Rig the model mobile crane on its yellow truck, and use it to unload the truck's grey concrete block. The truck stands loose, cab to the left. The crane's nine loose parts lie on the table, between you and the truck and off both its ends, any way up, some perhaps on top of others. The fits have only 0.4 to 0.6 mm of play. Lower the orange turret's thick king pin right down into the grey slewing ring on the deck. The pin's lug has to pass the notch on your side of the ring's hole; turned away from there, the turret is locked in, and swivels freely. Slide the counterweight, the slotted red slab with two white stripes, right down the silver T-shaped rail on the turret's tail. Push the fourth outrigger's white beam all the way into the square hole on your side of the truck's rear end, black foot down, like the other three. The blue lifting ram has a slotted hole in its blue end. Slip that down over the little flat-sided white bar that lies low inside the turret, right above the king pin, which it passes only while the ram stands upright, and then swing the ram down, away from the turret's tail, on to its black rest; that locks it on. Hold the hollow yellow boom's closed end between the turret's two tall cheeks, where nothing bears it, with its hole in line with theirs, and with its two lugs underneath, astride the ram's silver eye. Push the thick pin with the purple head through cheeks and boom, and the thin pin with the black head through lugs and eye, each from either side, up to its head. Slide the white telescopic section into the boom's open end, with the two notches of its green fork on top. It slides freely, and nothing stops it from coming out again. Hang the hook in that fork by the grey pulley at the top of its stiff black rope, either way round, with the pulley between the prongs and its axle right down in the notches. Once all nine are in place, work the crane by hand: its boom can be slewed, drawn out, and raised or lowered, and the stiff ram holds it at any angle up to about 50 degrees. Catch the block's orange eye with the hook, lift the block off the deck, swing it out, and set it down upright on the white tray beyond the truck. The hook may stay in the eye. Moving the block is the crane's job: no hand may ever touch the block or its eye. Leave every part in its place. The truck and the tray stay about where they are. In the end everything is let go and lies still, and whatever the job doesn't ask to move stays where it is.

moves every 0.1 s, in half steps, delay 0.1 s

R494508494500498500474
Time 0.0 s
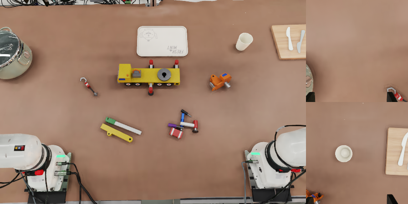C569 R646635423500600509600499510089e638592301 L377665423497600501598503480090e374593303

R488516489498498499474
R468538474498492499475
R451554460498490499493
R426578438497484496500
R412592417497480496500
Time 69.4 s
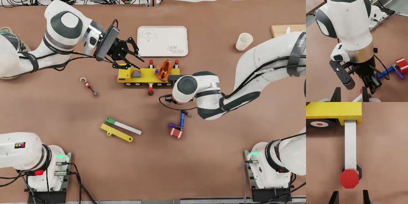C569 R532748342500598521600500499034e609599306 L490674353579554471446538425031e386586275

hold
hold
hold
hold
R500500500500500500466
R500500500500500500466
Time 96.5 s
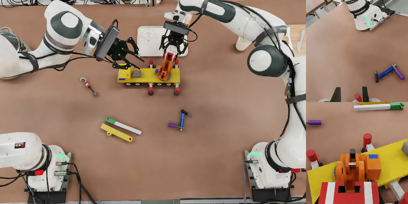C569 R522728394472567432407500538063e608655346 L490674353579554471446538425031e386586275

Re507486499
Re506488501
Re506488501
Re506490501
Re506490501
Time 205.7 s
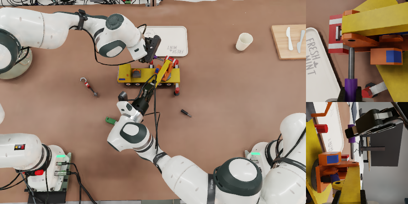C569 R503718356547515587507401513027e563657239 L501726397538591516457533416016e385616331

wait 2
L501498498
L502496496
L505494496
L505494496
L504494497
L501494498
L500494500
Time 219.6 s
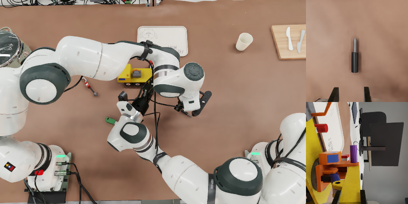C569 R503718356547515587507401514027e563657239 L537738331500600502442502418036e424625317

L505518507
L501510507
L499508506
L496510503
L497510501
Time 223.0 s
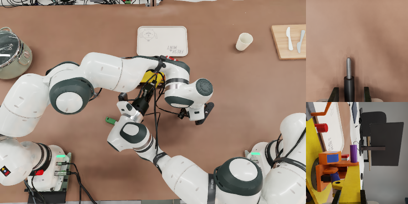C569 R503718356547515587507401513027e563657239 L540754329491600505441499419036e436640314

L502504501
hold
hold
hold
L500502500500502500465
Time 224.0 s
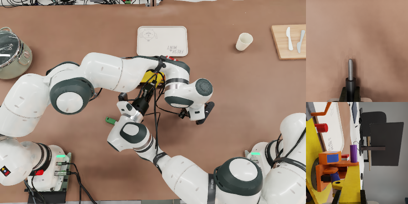C569 R503718356547515587507401514027e563657239 L541754329492600505442500419013e436640314

L497502496500500500488
L497502496
L497502496
L497502496
L497502496
L497490496
L497478496
L497448496
L497418496
L496408498
L490406502
L483428502
L479450498495500504490
L478468495495498504490
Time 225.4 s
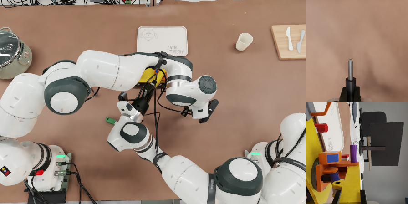C569 R503718356547515587507401514027e563657239 L543744330494599508441503419013e435636313

L479476493493498505490
L481476492493498505490
L483474493494498503490
L487474495495500502490
L490478497
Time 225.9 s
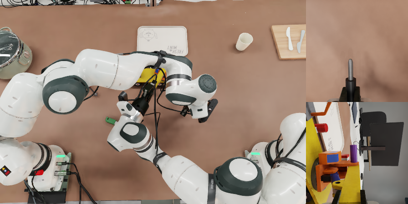C569 R503718356547515587507401514027e563657239 L542743329493600506443501418013e434635313

L492486498
L495496497
hold
L501506498
L503504499
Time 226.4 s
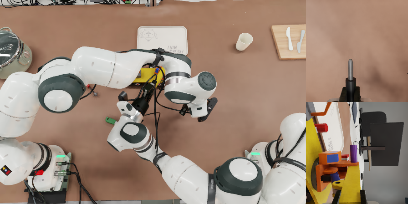C569 R503718356547515587507401514027e563657239 L540741329492600506442500419013e433633313

L504502502
L505502503
L505502503
L505502503
L506502501
L506502501
L504490502
L503478504
L495444509500498500490
L489412512
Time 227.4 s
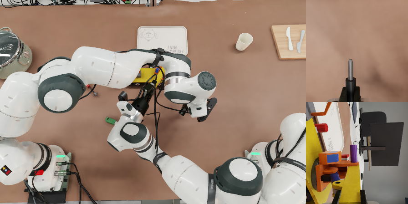C569 R503718356547515587507401514027e563657239 L540740329493600505442500419013e431631313

L472370524499498502490
L456342531498498504490
L436332543498496504490
L423334552498496504490
L404354562497494505490
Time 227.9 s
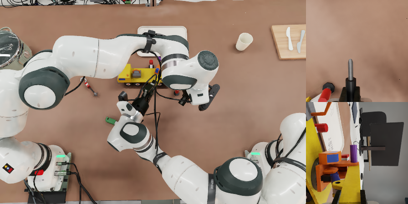C569 R503718356547515587507401514027e563657239 L536713335493600502443498418013e423621313

L389374568494494506490
L372404579494492506490
L362428585494492508490
L354466592494490508490
L349494592492490507490
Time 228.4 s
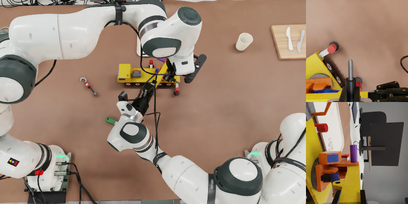C569 R503718356547515587507401514027e563657239 L515693352492600496448492415013e409609314

L357536587492490507490
L364566582492490507490
L387600569495492504490e456492515
L403622560495492504490e469504520
L425636544496494503490
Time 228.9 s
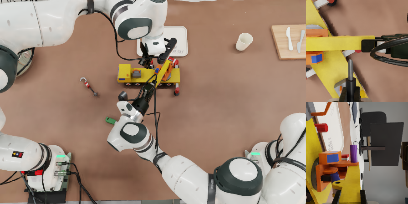C569 R503718356547515587507401514027e563657239 L490705369488599489453485413013e398607318

L445642532
L492614507
L527584492
L545546488
L549520489507502504490
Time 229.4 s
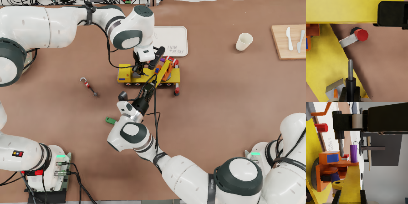C569 R503718356547515587507401514027e563657239 L486726369490598484454481413013e397611323

L537504504509500505490
L521500516511498506490
L508502523511496506490
L500504525510496507490
L499506524508496506490
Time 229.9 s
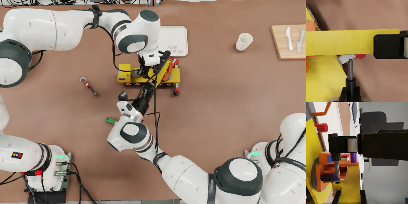C569 R503718356547515587507401514027e563657239 L490726367490598484453481414013e399612323

L499506522508496506490
L503506515506498506490
L504506509504498505490
L504504505
hold
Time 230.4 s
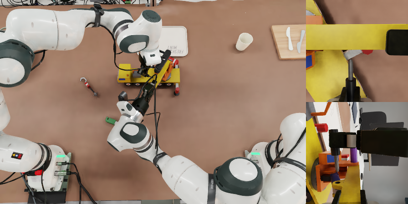C569 R503718356547515587507401514027e563657239 L490726370488598488455483412013e400613324

hold
L497498501
L496498500
L496498498
L496498498
L496498498
L496498498
L496498498
L496498498
L499498497
L502496496
L506496494504500502490
L509496491
L513494489505500503490
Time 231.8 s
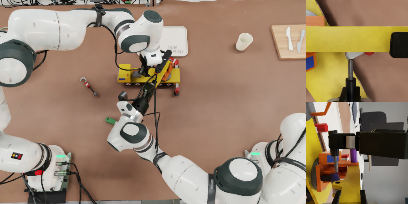C569 R503718356547515587507401514027e563657239 L491727370487598488455484412013e401614324

L514494487507498504490
L513492489506498506490
L511492492504498505490
L506492497
L505492503
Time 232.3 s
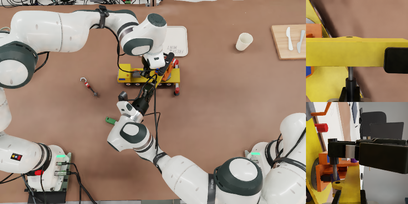C569 R503718356547515587507401514027e563657239 L493726367486598490456484412013e403614323

L503494504
L503496504
L503496504
L503496504
L503496504
L501498503
L502498501
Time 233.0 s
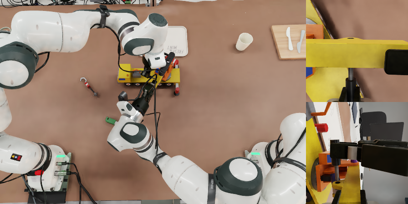C569 R503718356547515587507401514027e563657239 L493726368485598490456485411013e403614323

hold
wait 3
L504500497
L510500494
L513500493
L515500492
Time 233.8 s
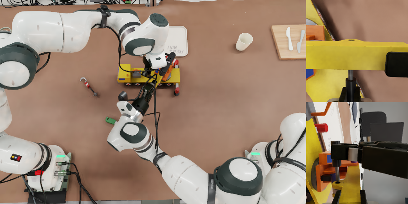C569 R503718356547515587507401514027e563657239 L494726367485598491457485411013e404614323

L518502491
L518502491
L517502493
L514502494
L514502496
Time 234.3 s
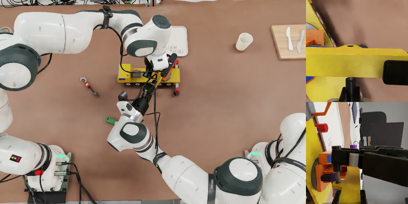C569 R503718356547515587507401514027e563657239 L495725367484598492457486411013e405614322

L511502497
L511502497
L511502497
L511502497
L511502497
L508502498
L505502498
hold
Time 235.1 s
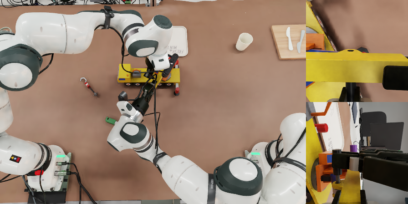C569 R503718356547515587507401514027e563657239 L496725366484598491456485411013e406615323

hold
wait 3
L492500502
L484500505
L484500505
L477498506
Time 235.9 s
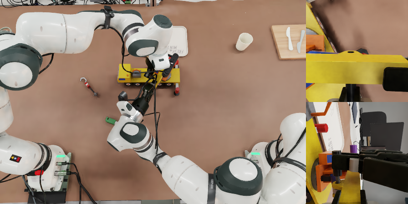C569 R503718356547515587507401514027e563657239 L496725366485598490457485411013e405615323

L472498506
L468498508
L469498506
L467496507
L465496506
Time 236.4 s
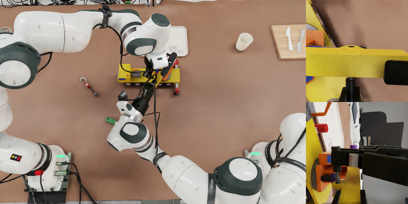C569 R503718356547516587507401514027e563657239 L495726367485598489458484411013e404615324

L468496506
L470496505
L475494500
L476494494
L479496489
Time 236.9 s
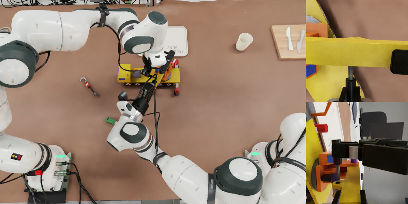C569 R503718356547516587507401514027e563657239 L493726369486599490458485410013e402614324

L481496488
L487498491
L494500494
hold
L505504498
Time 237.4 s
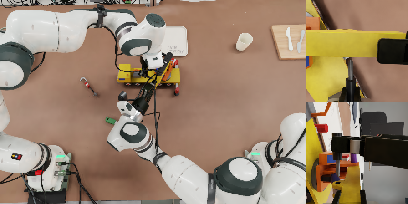C569 R503718356547516587507401514027e563657239 L490725368484598492456486411013e401612322

L507504499
L507502499
L507502499
L507502499
L506502501
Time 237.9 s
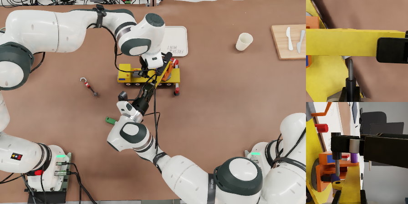C569 R503718356547516587507401514027e563657239 L490725367485598491456485411013e401612322

L506502501
L506502501
L505502503
L505502503
L504502502
L504502502
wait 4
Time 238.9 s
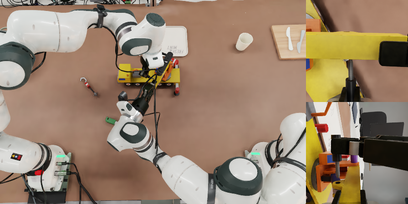C569 R503718356547516587507401514027e563657239 L491725368485598491457485411013e402612322

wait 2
L499498497
L503498495
L504498493500498500490
L506498492
L504498493
L503498495
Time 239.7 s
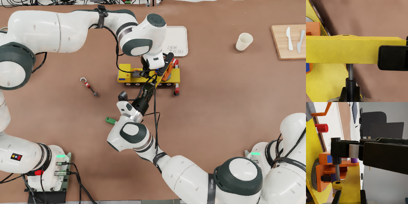C569 R503718356547516587507401514027e563657239 L492725367485599491456485411013e402612322

L502500496
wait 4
L506500494
L511500492
L514500491
L516500491
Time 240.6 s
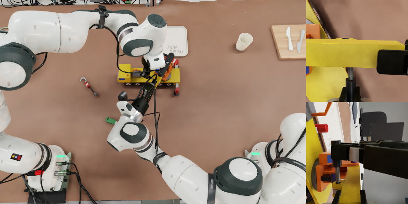C569 R503718356547516587507401514027e563657239 L493725366486599491457485411013e403612322

L519500490
L522500489
L521502491
L521502491
L520502492
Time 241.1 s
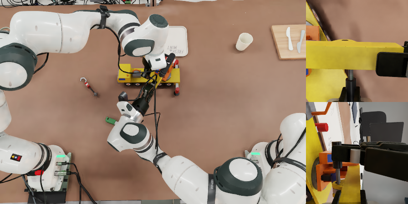C569 R503718355547515587507401514027e563657239 L493725366485598490458484411013e403613322

L520502492
L520502492
L520502492
L520502492
L520502492
L520502492
L520502492
L520502492
L520502492
L520502492
L508502498501496498490
L496502503501490498490
L499504502501492498490
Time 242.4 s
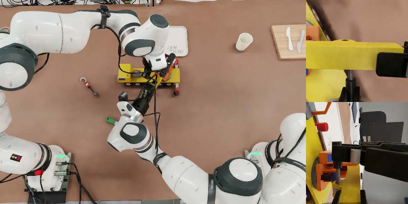C569 R503718355547515587507401513027e563657239 L493725366484598490459484410013e403613322

L499506502501494498490
L501508503
L504508505
L506506506
L508502506
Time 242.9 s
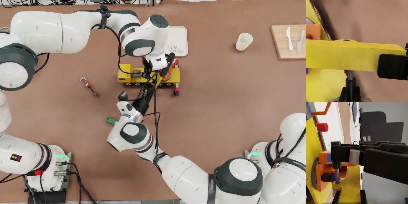C569 R503718356547515587507401514027e563657239 L493725366484598490461484409013e404613322

L506500506
L505496503
L505498498
L505498496
L506502497
L507504495
L508506498
L512506499
L512504502
L514500503
L513498500
L513494498
L513496493
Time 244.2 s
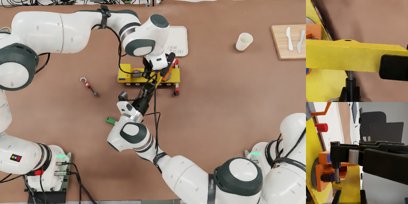C569 R503718356547515587507401513027e563657239 L493725366484598490462484409013e404613322

L512498490
L512502490
L515504490
L515506492
L518506496
L519504494
L519500494
L519500494
L519500494
L519500494
L519500494
L519500494
L519500494
L519500494
L519500494
L519500494
L519500494
L519500494
L519502494
L519500494
L514502496500502496490
L510502498500504496490
L504502502501508494490
L500502504499510493490
L496502507499512493490
L493502512499510493490
L492502516499508493490
R505502496 L493502514499508493490
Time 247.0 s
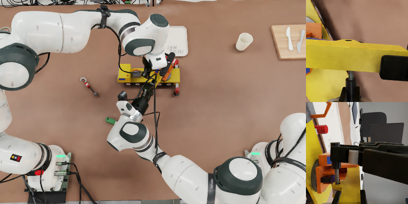C569 R502718356547516587508401514027e563657239 L493725367484598490460484410013e404613322

R505502496 L492502511500506496490
R507502495 L488502510499506497490
R507502495 L486502509499506497490
R507502495 L486502509499506497490
R507502495 L486502509499506497490
R507502495 L487502507
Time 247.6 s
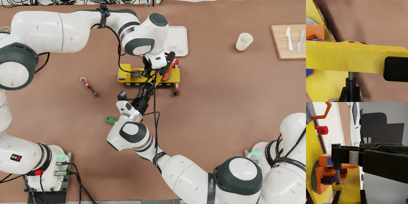C569 R502718356546516587508401514027e563657239 L493725368486598490458485410013e403613322

R507502495 L489502503
R507502495 L491502500
R507502495 L495502497
R507502495
R506500497
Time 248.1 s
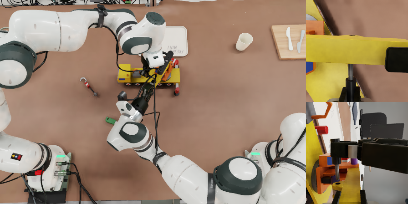C569 R502718356546516587507401514027e563657239 L492726368487599489457485411013e402613323

R506500497 L497496501
R505500496 L498496504
R504500497 L498496504
R504500497 L498496504
L498496504
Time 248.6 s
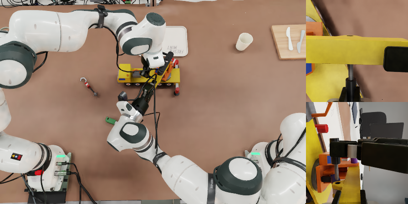C569 R503718356547515587507401514027e563657239 L492726368487599489457485411013e402613323

L498496504
L498496504
L496498503
L496498503
hold
L497502501
L497502501
L497502501
L500502500
L503502499
L506502497
L509502496
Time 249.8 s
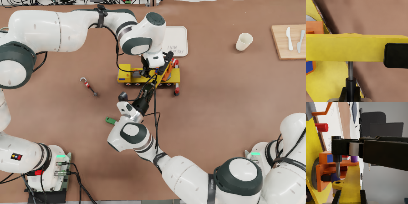C569 R503718356547515587507401513027e563657239 L492726368486599490457485411013e402613323

L508502498
L504502500
L504500502
L503500504
L503500504
L504500502
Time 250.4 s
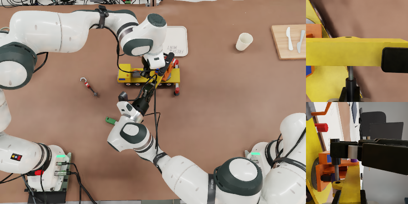C569 R503718356547515587507401513027e563657239 L492726367486599490456485411013e403613322

L504500502
L504500502
L504500502
L504500500
hold
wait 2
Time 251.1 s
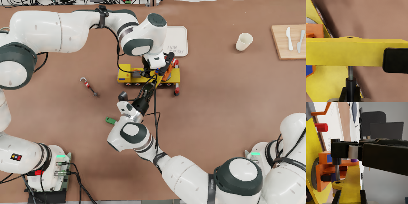C569 R503718356547515587507401513027e563657239 L493725368486599491457486411013e403613322

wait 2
L505502498
L512502495
L514502494
L518504491
L518506491
L521504491
L518504491
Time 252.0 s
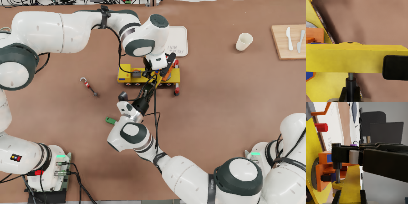C569 R503718356547515587507401513027e563657239 L495725367486599491457486411013e404614322

L513502493
L508502498
L504502497
L503502499
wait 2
L503502499
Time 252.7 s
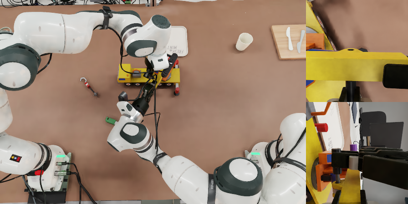C569 R503718356547515587507401513027e563657239 L496726366486599491457486411013e405614322

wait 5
L506500497
L512500495
L515500492
L518500491
L513500493
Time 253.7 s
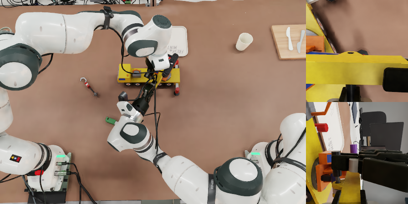C569 R503718356547515587507401513027e563657239 L498726365486599490457485411013e405615323

L507500495
hold
hold
hold
hold
L500500500
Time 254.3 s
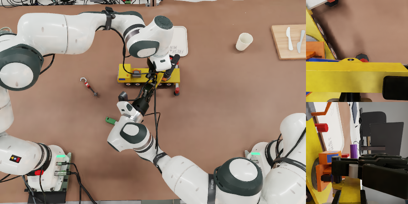C569 R503718356547515587507401513027e563657239 L499726365486599490457485411013e406615323

L500500500500500500514
L500500500500502500513
L500500500500502500513
L500500500500502500505
hold
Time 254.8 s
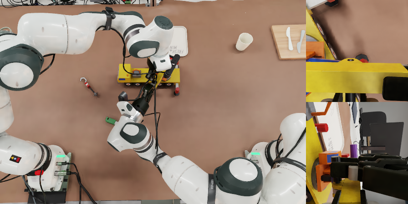C569 R503718356547515587507401513027e563657239 L499726365486599490457485411026e406616323

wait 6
L493498505
L485498508
L471498516
L461498522
L457498522
L458498516
L460498508
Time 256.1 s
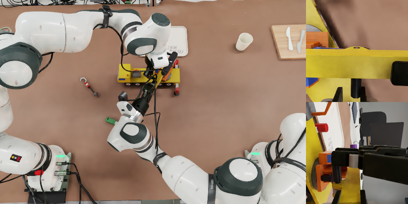C569 R503718356547515587507401514027e563657239 L495726369486598490457485411026e404616324

L468496501
L475494500
L480492496
L482492495
L483492493
